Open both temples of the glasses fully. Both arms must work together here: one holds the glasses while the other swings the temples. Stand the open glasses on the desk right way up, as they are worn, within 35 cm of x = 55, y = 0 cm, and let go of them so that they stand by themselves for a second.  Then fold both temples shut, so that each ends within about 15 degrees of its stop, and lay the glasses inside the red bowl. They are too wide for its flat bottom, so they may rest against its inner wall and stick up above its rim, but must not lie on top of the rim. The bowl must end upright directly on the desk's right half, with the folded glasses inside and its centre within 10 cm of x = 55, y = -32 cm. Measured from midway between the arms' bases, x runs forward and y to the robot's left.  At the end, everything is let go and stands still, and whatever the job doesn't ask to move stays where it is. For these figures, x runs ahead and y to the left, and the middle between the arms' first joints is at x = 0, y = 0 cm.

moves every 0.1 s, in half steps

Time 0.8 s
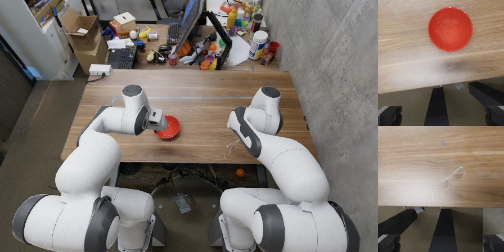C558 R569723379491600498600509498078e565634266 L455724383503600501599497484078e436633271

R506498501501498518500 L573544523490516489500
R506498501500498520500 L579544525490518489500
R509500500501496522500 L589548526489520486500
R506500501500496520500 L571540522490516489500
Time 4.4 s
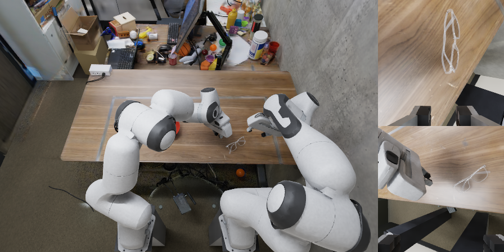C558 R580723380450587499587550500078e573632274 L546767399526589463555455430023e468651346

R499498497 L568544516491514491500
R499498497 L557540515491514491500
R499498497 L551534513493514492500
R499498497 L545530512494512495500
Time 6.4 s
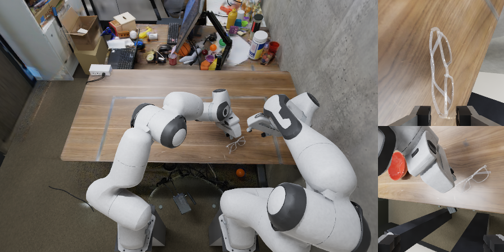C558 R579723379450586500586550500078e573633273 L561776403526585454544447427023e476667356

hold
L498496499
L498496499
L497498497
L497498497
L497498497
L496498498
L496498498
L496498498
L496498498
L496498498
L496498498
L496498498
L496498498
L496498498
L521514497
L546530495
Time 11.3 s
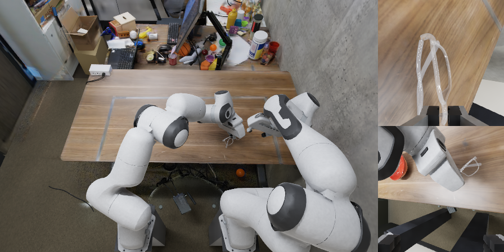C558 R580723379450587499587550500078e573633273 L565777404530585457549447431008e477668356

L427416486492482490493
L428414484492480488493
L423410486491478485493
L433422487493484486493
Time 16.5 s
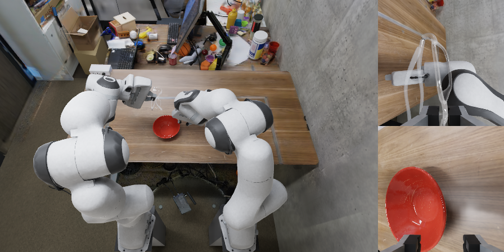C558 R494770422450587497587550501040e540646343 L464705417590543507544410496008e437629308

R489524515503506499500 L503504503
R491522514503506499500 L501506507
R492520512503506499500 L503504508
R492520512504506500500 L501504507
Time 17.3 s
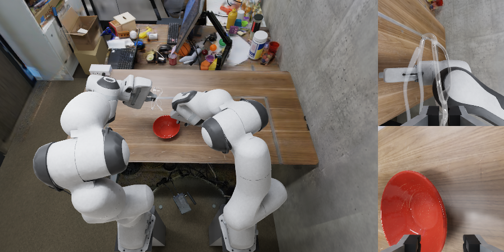C558 R492774424450587500587550498040e538648345 L464705416590543507543410496008e437629307

R505496503 L498504508
R504494500 L498502508
R503494499 L498500508
R500496496 L500500504
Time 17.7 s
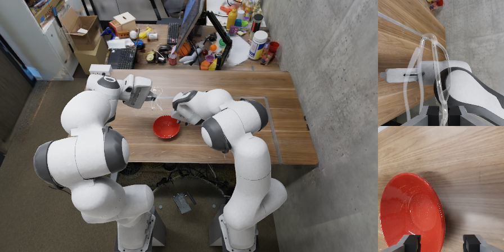C558 R492774425450587500587550500040e538648345 L464705417590543507543410496008e437629308

R500496496
R500496496
R500496496
R500496496
R500496496
R502496496
R502496496
R502496496
R502498496
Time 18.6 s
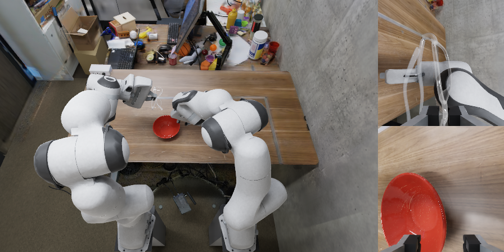C558 R492773425450587501587550500040e538648345 L464706418590543507543410496008e437629309

R503498495
R503500495
R503500495
hold
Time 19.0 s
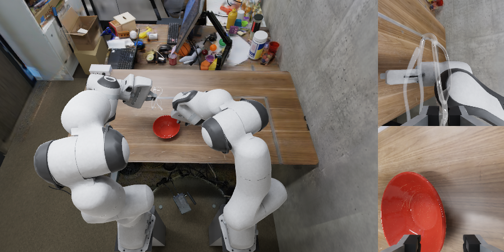C558 R492773424450587500587550500040e538648345 L464706418590543507543410496008e437629309

hold
hold
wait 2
R490518502
R481536502
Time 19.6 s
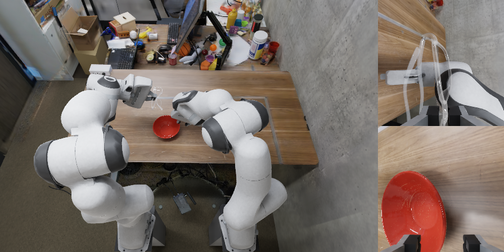C558 R492773424450586500586550500040e538648345 L464706418590543507543410496008e437629309

R471552502
R463568503
R462576511
R461576517
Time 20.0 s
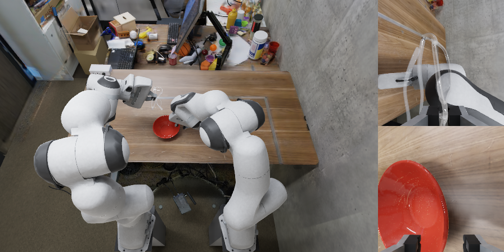C558 R489779421449586498586551499040e536651347 L464706418590543507543410496008e437629309

R468566523
R474554523
R480538524
R486526522
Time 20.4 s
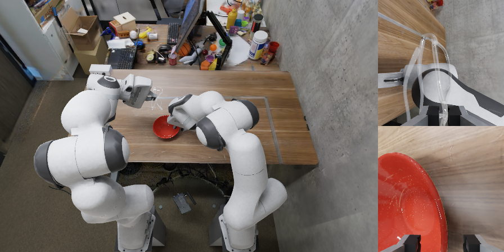C558 R486785421449586498586551499040e534654350 L464706418590543507543410496008e437629309

R488518521
R489516519
R490518517
R490518517
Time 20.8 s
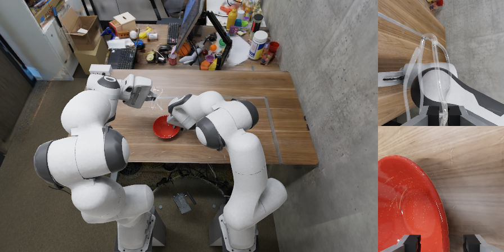C558 R486785422449586499586551499040e533655350 L464705417590543507543410496008e437629309

R491518516
R493516510
R497510507501500498460
R500504504500500500460
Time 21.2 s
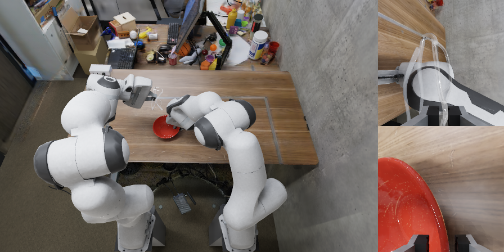C558 R485788424450587500587550500014e532657352 L464705417590543507543410496008e437629308

R502496501500500500476
R503494499
R503492499
R503492499
R503492499
R503492499
R503492499
R503492499
R503486499
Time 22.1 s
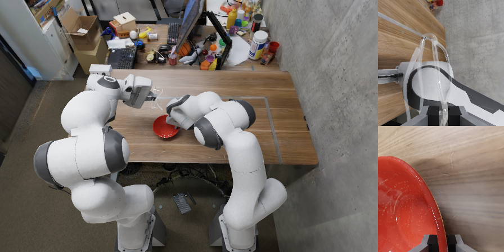C558 R485787424450587500587550500004e532657352 L464705417590543507543410496008e437629308

R502480496
R521450497
R539424496
R569424494
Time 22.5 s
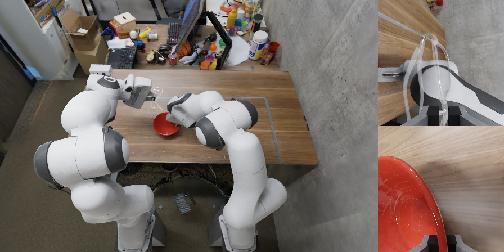C558 R487782427450587503587550501004e534654350 L464705417590543507543410496008e437629308

R589432488494498499497
R594450482492498498497
R600472480492498498497
R599486482492498498497
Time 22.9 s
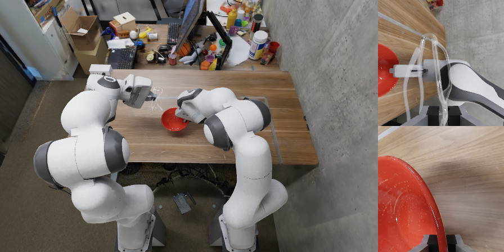C558 R500774428450586503586550499004e541648346 L464705417590543507543410496008e437629308

R599494482494496499497
R572498482494494499497
R573496485494492499497
R575494486495492497497
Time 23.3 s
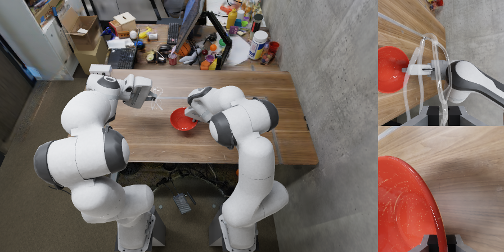C558 R512774428450587503586550498004e545647346 L464705417590543507543410496008e437629308

R587494487496492498497
R570494486496494500497
R576492484496494500497
R577492485496494500497
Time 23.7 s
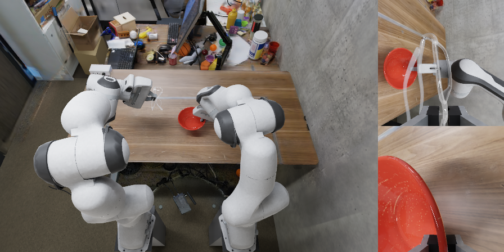C558 R524774429450587503587550498004e549646347 L464705417590543507543410496008e437629308

R588492485496494500497
R568492485496494500497
R573492485496494500497
R575492486496492500497
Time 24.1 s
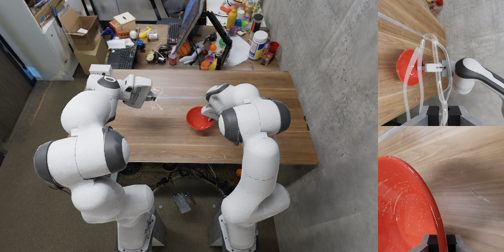C558 R536773430450587503587550498004e553645347 L464705417590543507544410496008e437629308

R585492486496492500497
R568494485496494500497
R572494487496494500497
R576492489496494500497
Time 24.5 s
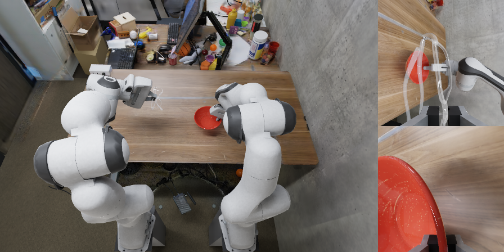C558 R547773430450587503587550498004e557645347 L464705417590543507544410496008e437629308

R584492490496492500497
R565492493496494500497
R571492495495494502497
R573492498496494500497
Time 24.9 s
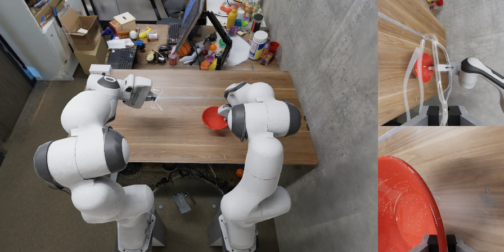C558 R559772429450587503587550498004e561645347 L464705417590543507544410496008e437629308

R584494499496492500497
R568496500496494500497
R572506500495494502497
R576514502494494499497
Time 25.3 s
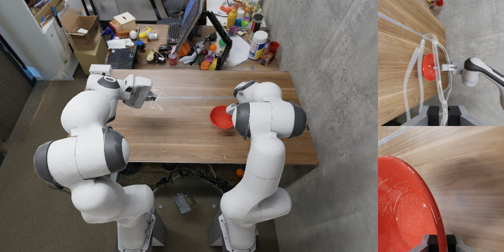C558 R570771430450586504587550499004e564645348 L464705417590543507544410496008e437629308

R581522502494492499497
R565524501494492499497
R556532502494492499497
R545536503494492499497
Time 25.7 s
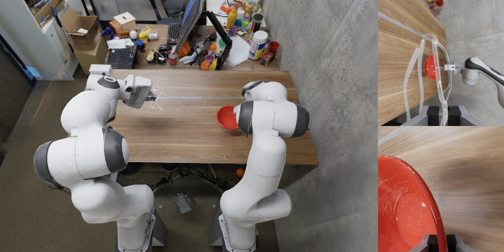C558 R580772430450587504587550499004e568647350 L464705417590543507544410496008e437629308

R539536502492492498497
R537534501491492500497
R532530502493494501497
R529526500494494499497
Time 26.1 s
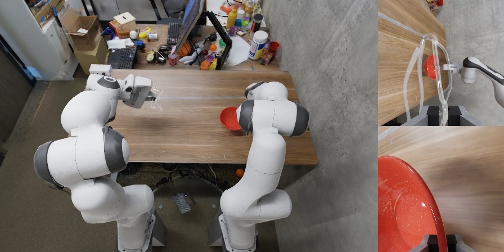C558 R584776431450587504587550499004e569649352 L464705417590543507544410496008e437629308

R527524499494494499497
R522522499494494499497
R521520498493492501497
R521520498493492501497
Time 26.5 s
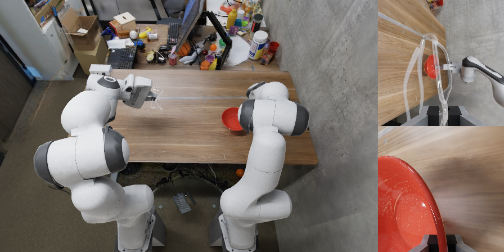C558 R587777431450587504587550499004e570651354 L464705417590543507544410496008e437629308

R518518499493492501497
R514516498494494499497
R511514496494494499497
R506512496494494499497
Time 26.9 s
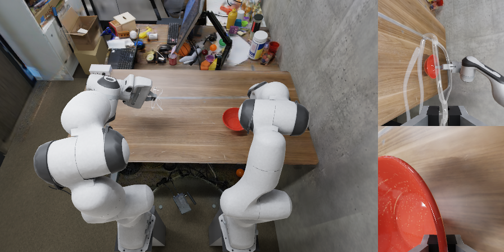C558 R588778431450587503587550499004e571652355 L464705417590543507544410496008e437629308

R504512495494492499497
R504512495494492499497
R506510496496494500497
R505508498
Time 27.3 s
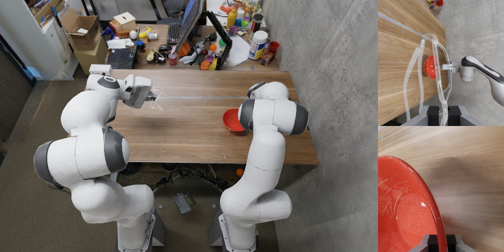C558 R589779431450587501587550500004e571652355 L464705417590543507544410496008e437629308

R503504499
hold
hold
hold
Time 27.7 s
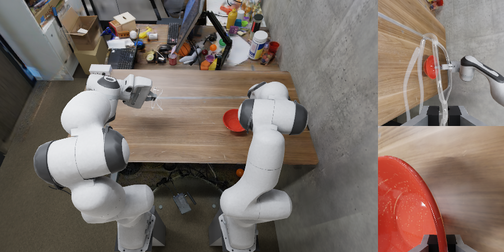C558 R589780431450587500587550500004e571653356 L464705417590543507544410496008e437629308

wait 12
R498514499
R499530497
R499542497
R500554500
R501554503
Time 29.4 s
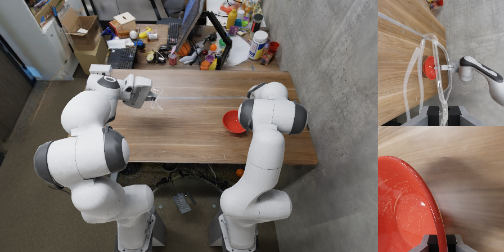C558 R589782429450586498586550501004e571654357 L464705417590543507544410496008e437629308

R503552508
R503540512
R503528517503506499497
R502522521504506500497
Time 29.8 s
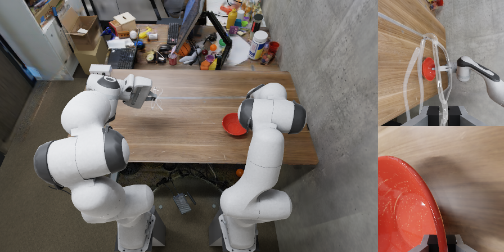C558 R589786428450587497587550501004e572656358 L464705417590543507544410496008e437629308

R503518521504506500497
R502518521504506500497
R502520519504506500497
R501520516504506500534
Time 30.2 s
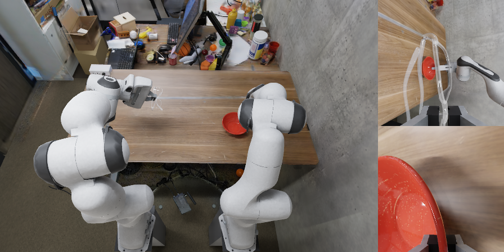C558 R589786430450587498587550500006e572656359 L464705417590543507544410496008e437629308

R501516512503504499534
R501510507500502500528
R501504503500500500507
hold
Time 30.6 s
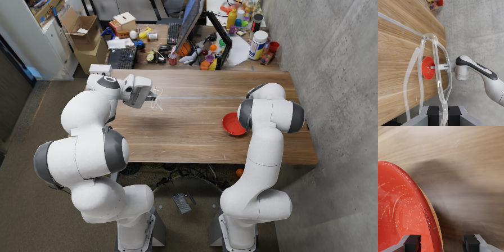C558 R589788431450587500587550500038e572658360 L464705417590543507544410496007e437629308

hold
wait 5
R514472498
R528448497
R537420495500500504500 L502500501
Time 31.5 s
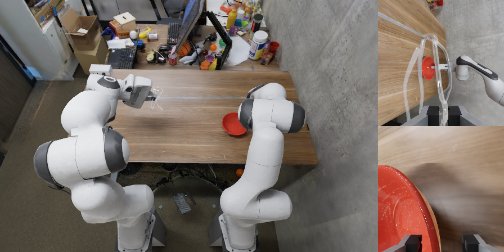C558 R590786432450587501587550499037e573657359 L464705417590543507544410496007e437629308

R543400489498498508500 L504502500
R538406484497496507500 L504502500
R531404477496496514540 L518506499
R522404471493496521540 L530508501
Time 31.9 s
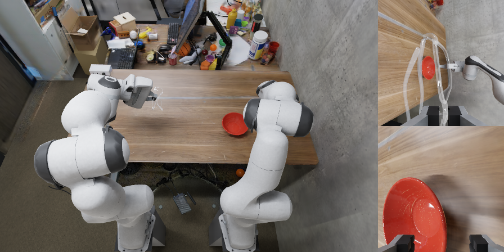C558 R595773432444583504583556500062e575652354 L465706417590544506544410496007e437629309

R518406466491496524526 L539510501
R498406466493494530505 L550514501
R478408466492494536500 L555514499
R471428471493494530500 L547512499500496496493
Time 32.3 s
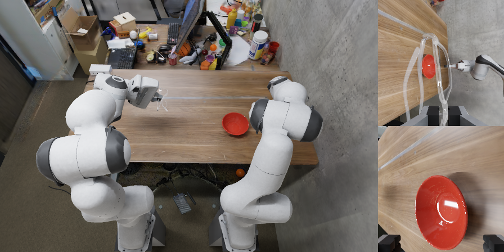C558 R595761429431572502572569501077e579649350 L471708418589546504546411495007e438629309

R446444478494496528500 L545510499501494494493
R426458484496498529500 L541510497501492494493
R408464484496500533500 L543512498502492492493
R399466480495500535500 L546512497501494494493
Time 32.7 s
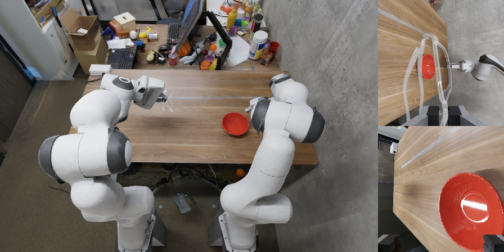C558 R585755429421561501561579501077e579647348 L477709418589546504546411495007e439629310

R399464476495500535500 L546512495501494494493
R400460474497500536500 L546512497501494494493
R402458473497500536500 L546512497501494494493
R403458471497500536500 L546514497501492494493
